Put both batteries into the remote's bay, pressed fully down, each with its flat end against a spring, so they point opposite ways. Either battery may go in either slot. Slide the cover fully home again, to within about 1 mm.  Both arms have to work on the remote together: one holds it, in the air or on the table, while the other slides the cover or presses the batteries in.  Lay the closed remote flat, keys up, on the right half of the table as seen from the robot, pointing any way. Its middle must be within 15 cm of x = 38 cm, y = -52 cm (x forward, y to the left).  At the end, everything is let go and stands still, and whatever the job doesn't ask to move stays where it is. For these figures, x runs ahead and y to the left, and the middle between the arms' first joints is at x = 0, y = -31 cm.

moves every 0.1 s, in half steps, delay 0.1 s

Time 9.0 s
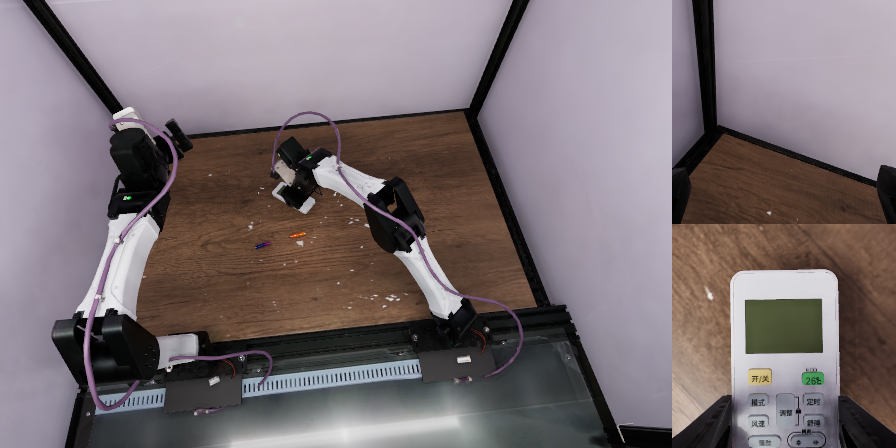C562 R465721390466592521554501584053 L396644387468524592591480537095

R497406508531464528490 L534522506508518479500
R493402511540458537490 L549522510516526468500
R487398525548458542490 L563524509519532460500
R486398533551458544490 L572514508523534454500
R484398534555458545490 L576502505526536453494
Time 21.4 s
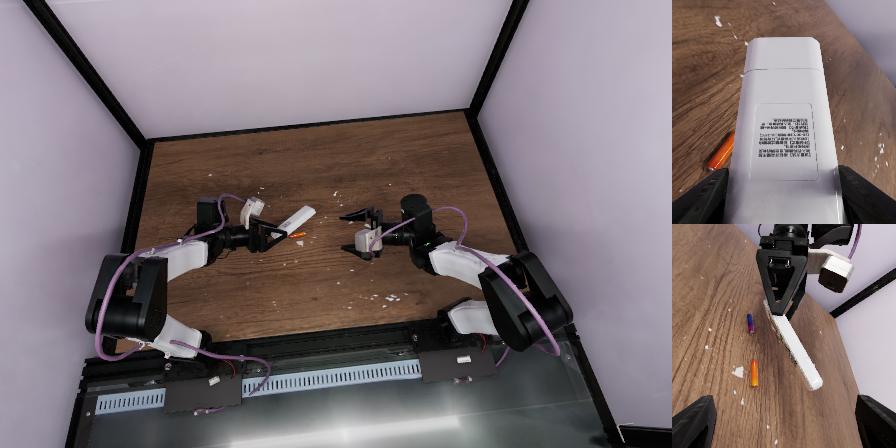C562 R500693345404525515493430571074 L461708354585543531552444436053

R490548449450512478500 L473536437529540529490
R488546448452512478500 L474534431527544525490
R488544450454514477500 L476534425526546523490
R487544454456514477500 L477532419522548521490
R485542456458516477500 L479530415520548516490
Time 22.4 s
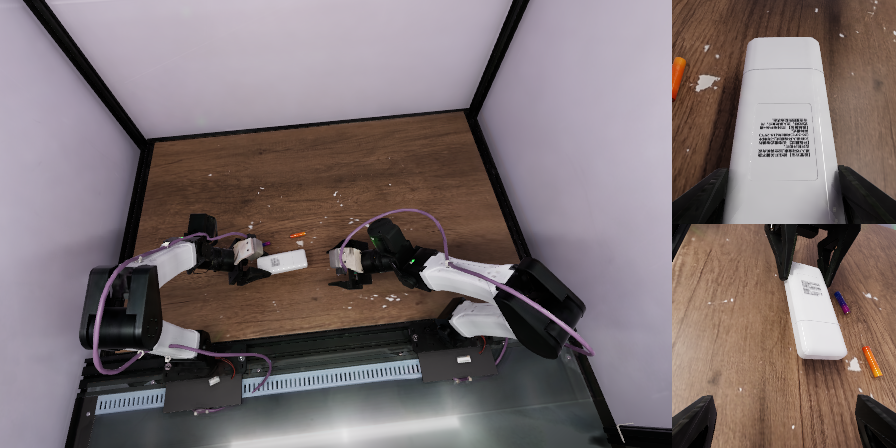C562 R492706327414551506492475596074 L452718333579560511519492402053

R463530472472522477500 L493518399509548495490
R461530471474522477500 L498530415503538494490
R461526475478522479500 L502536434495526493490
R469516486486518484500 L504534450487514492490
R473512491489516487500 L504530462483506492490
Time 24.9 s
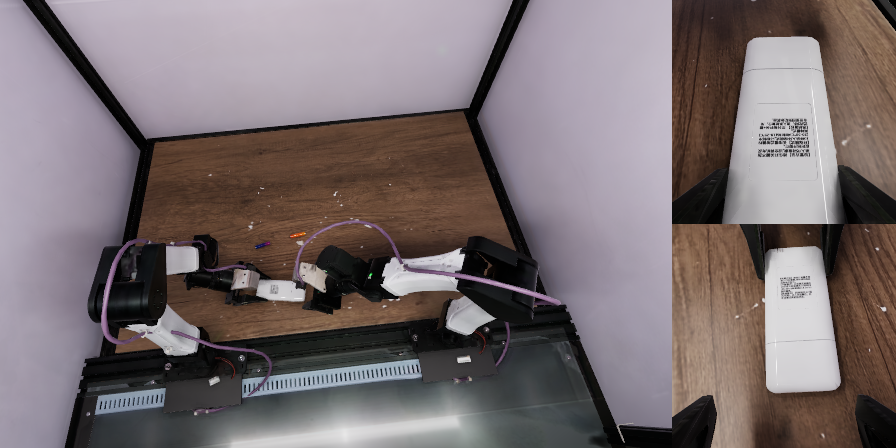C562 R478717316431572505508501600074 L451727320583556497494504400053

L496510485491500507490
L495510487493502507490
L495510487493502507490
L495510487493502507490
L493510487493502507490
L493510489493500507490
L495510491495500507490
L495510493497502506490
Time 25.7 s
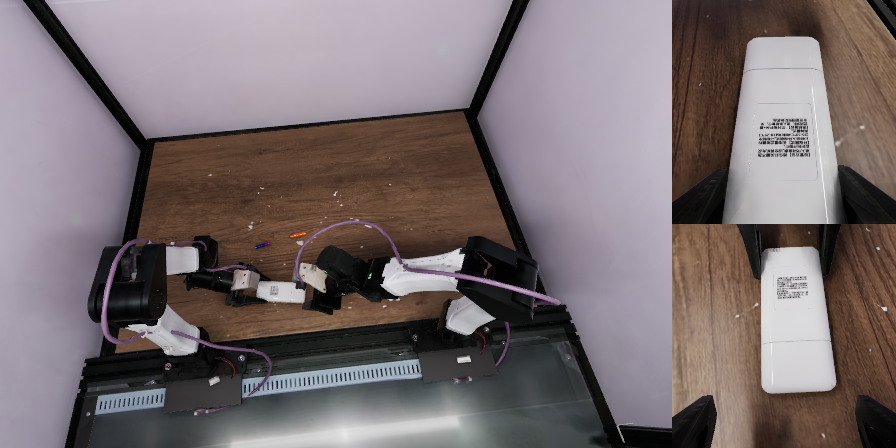C562 R478717316431572505508500600074 L451727319583556496494502400053

L495510493497502506490
L495508493497500506490
L495508493497502506490
L495510493497502506490
L495508493497502506490
L495508493497502506490
L495508493497502506490
L495508493497502506490
L495508493497502506490
R489512511500496500500 L495508493497502506490
R482522518502494498500 L495508493497502506490
R478526520502494498500 L495510493497502506490
R478522516502496500495 L495508493497502506490
R479512512502498504495 L495508493497502506490
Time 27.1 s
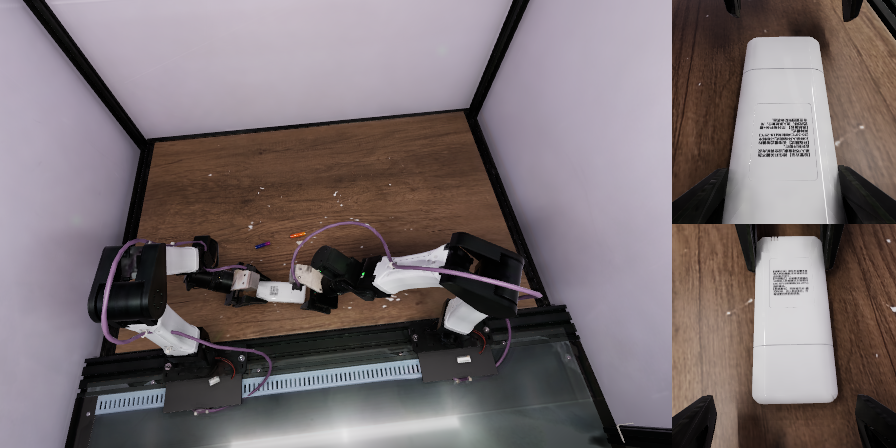C562 R476722317433574504506499600074 L451727319583556496494502400053

R477508509 L495508493497502506490
R479508508 L495508493497502506490
R481506506 L495508493497502506490
R483504504 L495508493497502506490
R484504502 L495508493497502506490
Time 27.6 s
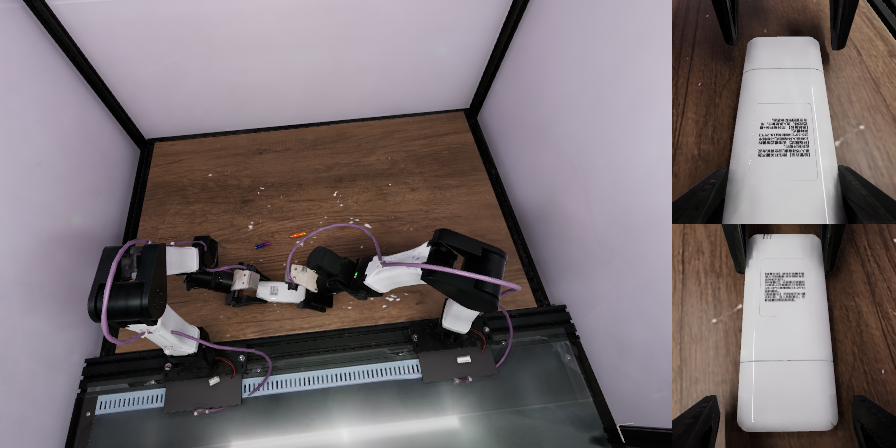C562 R473725318433574505505498600070 L451727319583556496494502400053

R484504502 L495508493497502506490
R488502503 L495508493497502506490
R492500501 L495508493497502506490
R496496502 L495508493497502506490
R496496500 L495508493497502506490
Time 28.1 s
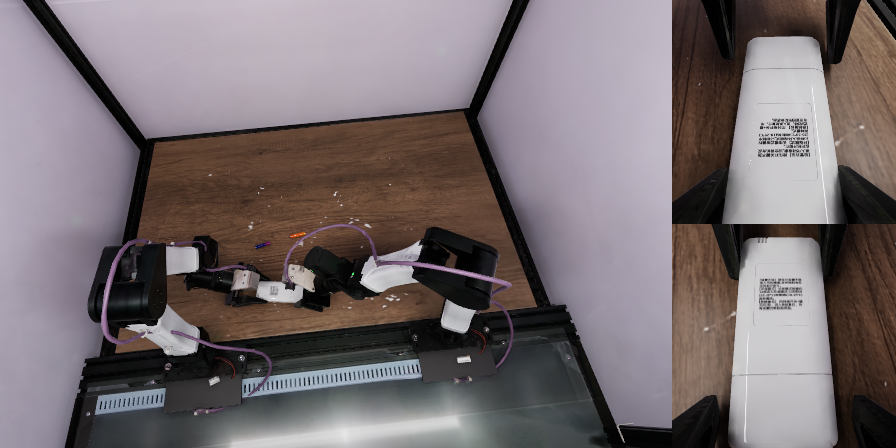C562 R471726319433574505505498600070 L451727319583556496494502400053

L495508493497502506490
L495508493497502506490
L495508493497502506490
L495508493497502506490
L495508493497502506490
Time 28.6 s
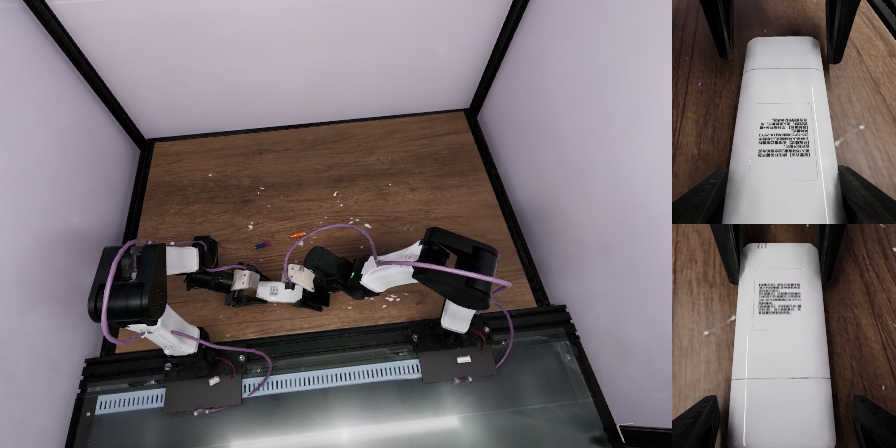C562 R471726319432573505505498600070 L451727319583556496494502400053

L495508493497502506490
L495508493497502506490
L495508493497502506490
L495508493497502506490
R502502498498500500470 L495508493497502506490
R502502498498498500470 L495508493497502506490
R502502498498498500481 L495508493497502506490
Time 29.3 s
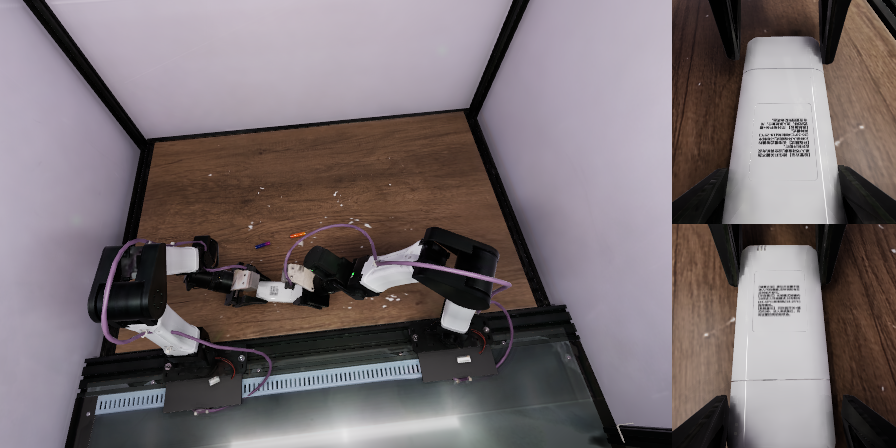C562 R470726319432573505505499600056 L451727319583556496494501400053

R502502502500500498488 L495508493497502506490
R502502502500500498488 L495508493497502506490
R502502500500500498488 L495508493497502506490
R508502503 L495508493497502506490
R516502500 L495508493497502506490
R528500499 L495508493497502506490
R538500498 L495508493497502506490
R557500496 L495508493497502506490
R565500497 L495508493497502506490
R563498497 L495508493497502506490
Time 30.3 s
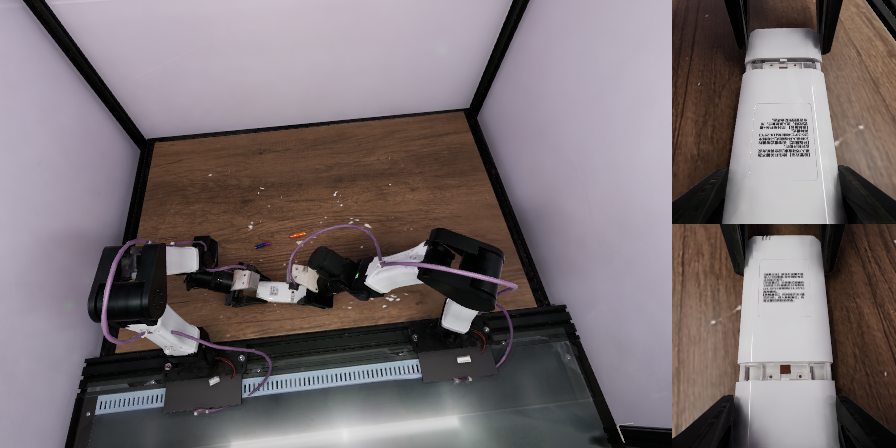C562 R474726318431573504505499600053 L451727319583556496494501400053

R545498497 L495508493497502506490
R539502496500498500490 L497508494497502506490
R536506498 L495508493497502506490
R539510496 L495508493497502506490
R532502500 L494508495497500506490
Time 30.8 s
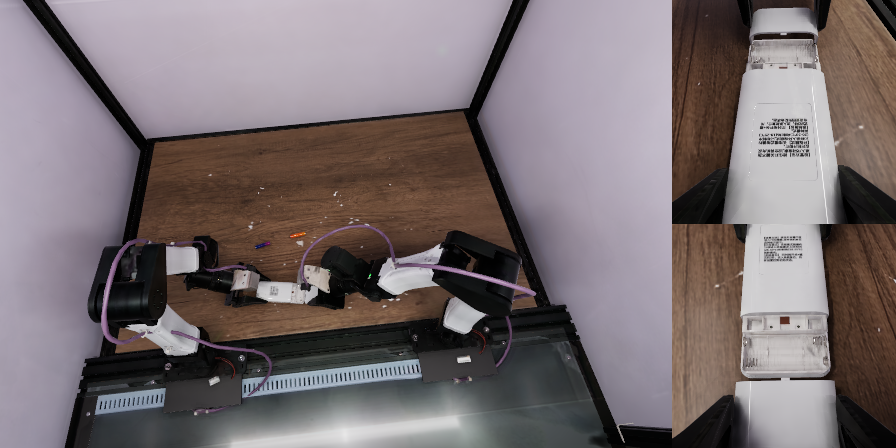C562 R481726318432573503505500600053 L451727319583556496494501400053

R526496499501498506490 L495508493497502506490
R522494501501498506490 L495508493497502506490
R516498500 L495508493497502506490
R512502501 L495508493497502506490
R510502499 L495508493497502506490
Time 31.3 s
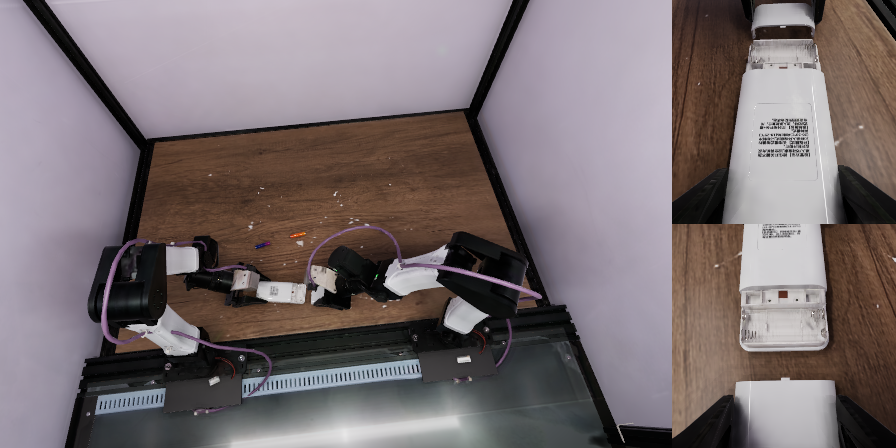C562 R484727318431573503505501600053 L451727319583556496494501400053

R510502501 L497508494497502506490
R510504501 L495508493497502506490
R510504499 L494508495497502506490
R512504499 L494508495497500506490
R512506499 L495508493497502506490
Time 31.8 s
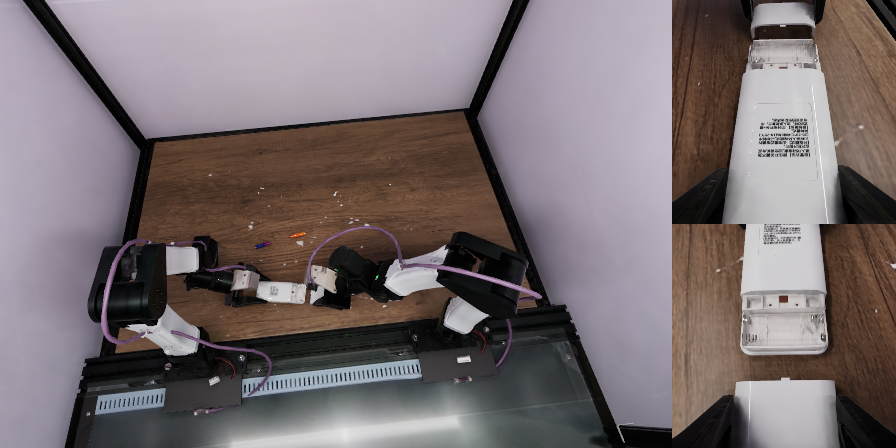C562 R483727318430571503505501600053 L451727319583556496494501400053

R510504499 L495508493497502506490
R508502501 L495508493497502506490
R508502501 L495508493497502506490
R506502501 L495508493497502506490
R504502498 L494508495497502506490
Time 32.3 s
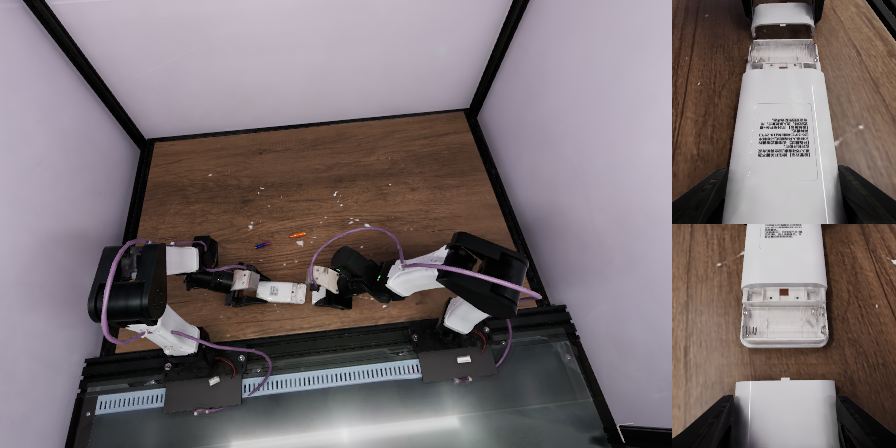C562 R484727318430571503504500600053 L451727319583556496494501400053

R504502498 L495508493497502506490
L497508494497502506490
L495508493497502506490
L494508495497500506490
L494508495497500506490
L495508493497502506490
R500502500500500498518 L497508494497502506490
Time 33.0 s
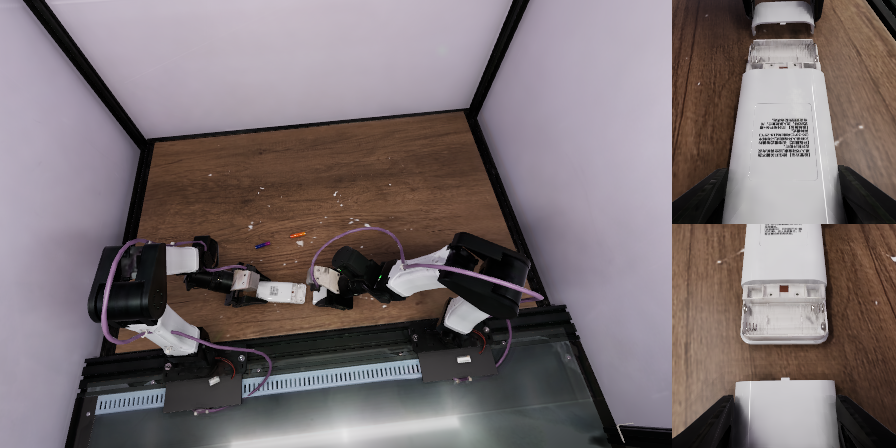C562 R485727318430571503504500600053 L451727319583556496494501400053

R500502500500500498518 L496508496497502506490
R500502500500500498515 L495508493497502506490
R498498502 L494508495497500506490
R494496501 L494508495497500506490
R494494501 L494508495497502506490
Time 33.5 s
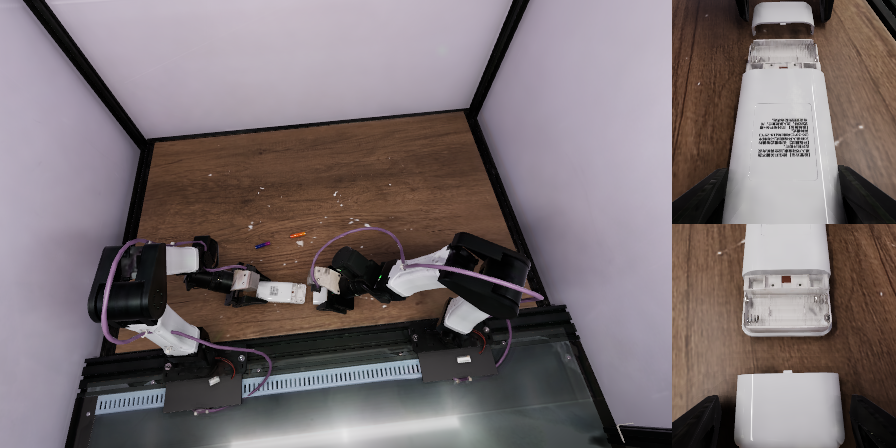C562 R486728317431573502504501600068 L451727319583556496494501400053

R494480503 L494508495497502506490
R494464503 L494508495497500506490
R486440519504498496500 L497508494497502506490
R476422537507498491500 L495508493497502506490
R467432563509496477496 L494508495497502506490
R475458576510494465500 L494508495497500506490
R493494562507494460500 L497508494497502506490
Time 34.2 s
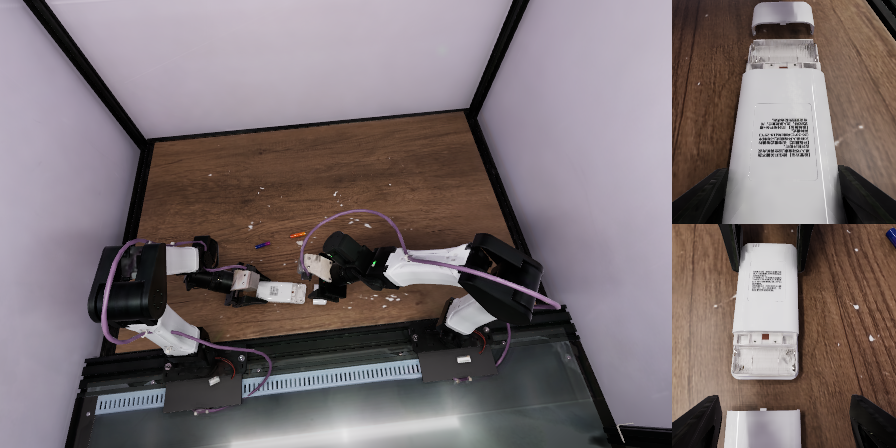C562 R480714323431573505503496600067 L451727319583556496494501400053

R501524559503490452464 L494508495497502506490
R503532559500488448464 L494508495497500506490
R498522554501488456478 L494508495497500506490
R493516564503486458500 L497508494497502506490
R497520562501484456500 L495508493497502506490
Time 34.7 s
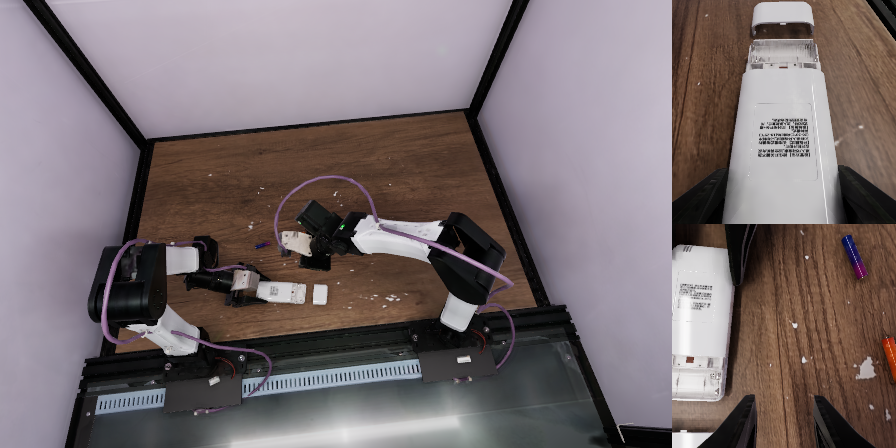C562 R474713337448585506497491600030 L451727319583556496494501400053

R498522554499486460500 L494508495497500506490
R497530560497484457500 L494508495497500506490
R506534555495484455500 L496508496497502506490
R502530553495484459500 L495508493497502506490
R507534547492486461500 L494508495497502506490
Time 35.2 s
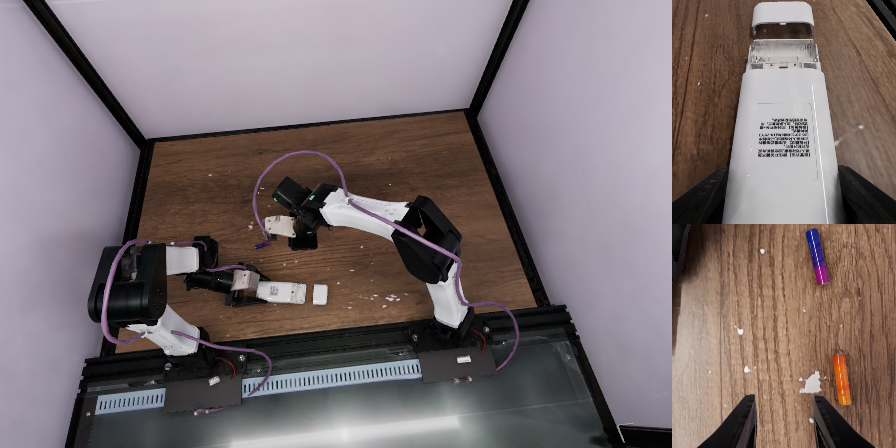C562 R467714350465594504487491599030 L451727319583556496494501400053

R516534534490486465500 L494508495497500506490
R515532528492488467500 L495508493497502506490
R518530522491490471500 L495508493497502506490
R518528516491492475500 L494508495497502506490
R519524512490494479500 L496508496497502506490
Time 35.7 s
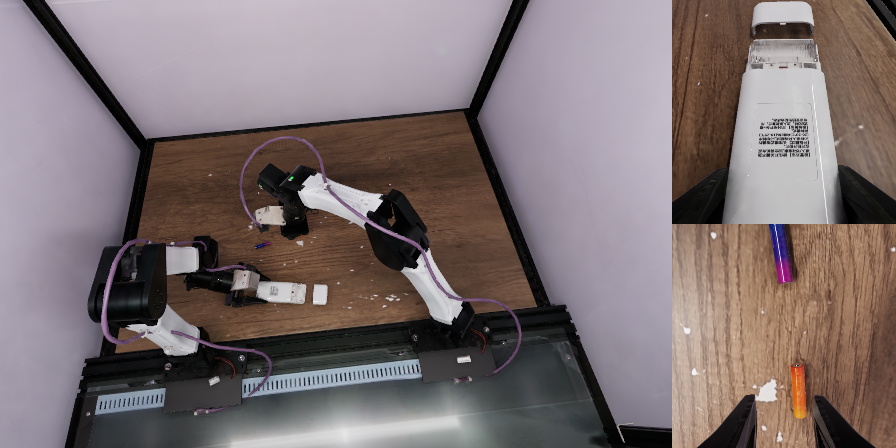C562 R464717359479598501479494598030 L451727319583556496494501400053

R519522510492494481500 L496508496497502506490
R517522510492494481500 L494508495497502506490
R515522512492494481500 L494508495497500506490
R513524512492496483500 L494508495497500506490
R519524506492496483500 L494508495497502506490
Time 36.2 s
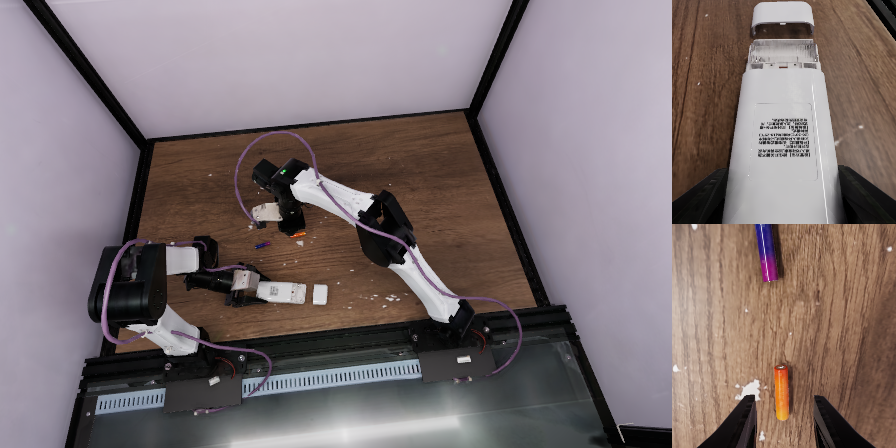C562 R463718362484599499475497597030 L451727319583556496494501400053

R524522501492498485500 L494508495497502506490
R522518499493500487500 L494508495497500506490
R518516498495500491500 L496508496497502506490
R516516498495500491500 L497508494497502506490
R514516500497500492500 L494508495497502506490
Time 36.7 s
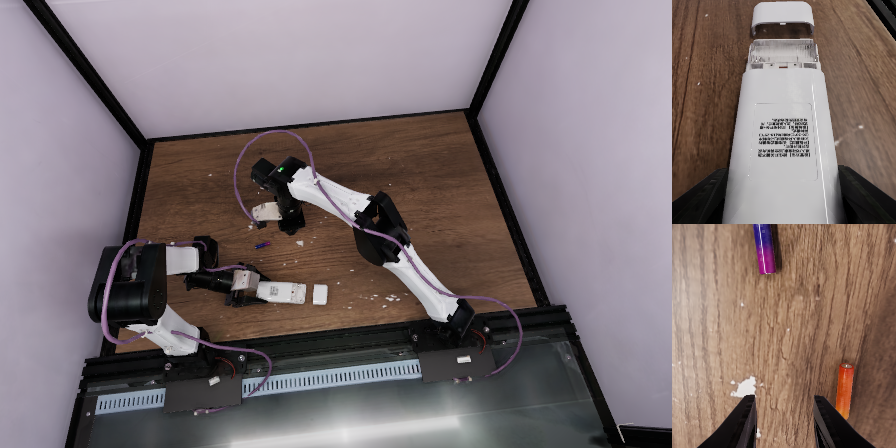C562 R464719362488599498474499597030 L451727319583556496494501400053

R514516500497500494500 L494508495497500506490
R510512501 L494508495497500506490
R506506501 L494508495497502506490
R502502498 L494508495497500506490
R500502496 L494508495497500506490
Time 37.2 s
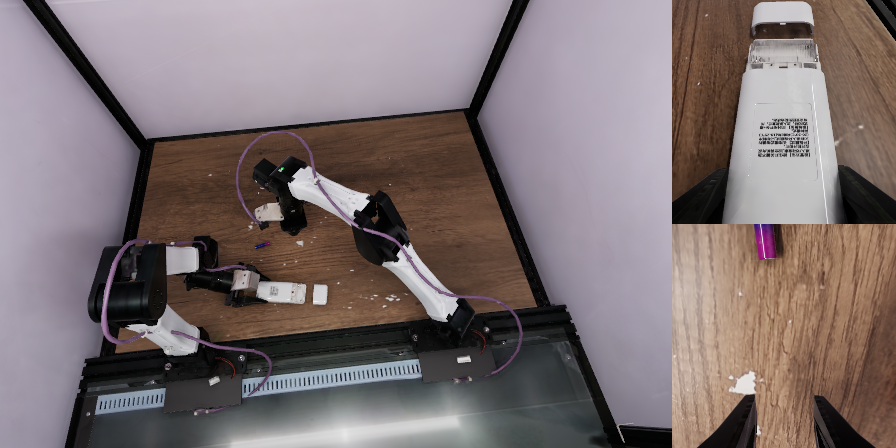C562 R466720363490599497474501597030 L451727319583556496494501400053

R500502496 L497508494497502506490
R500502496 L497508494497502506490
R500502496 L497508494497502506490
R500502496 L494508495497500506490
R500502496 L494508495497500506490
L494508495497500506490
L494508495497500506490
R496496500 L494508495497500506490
